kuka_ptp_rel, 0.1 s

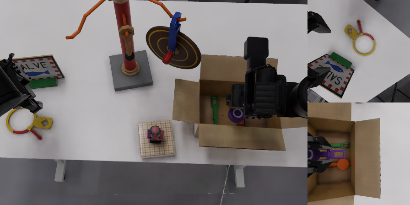R joints -43 -38 49 -93 -117 50 -73, 480 -162 131, 31 0 -95, 2 -100 0, 24. L joints -78 66 -93 -105 -123 -67 2, 455 400 135, 33 11 -94, 68 66 32, 78. Camera 137 33 861, 40 4 -91, 9 -100 0

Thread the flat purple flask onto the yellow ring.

R: PTP_REL {A1 -0.07, A2 -0.03, A3 0.15, A4 -0.01, A5 -0.01, A6 -0.07, A7 0.00}
R: GRIP(0.0)
L: PTP_REL {A1 -1.39, A2 0.11, A3 -3.17, A4 -0.63, A5 -5.10, A6 1.54, A7 5.34}
L: GRIP(81.5)
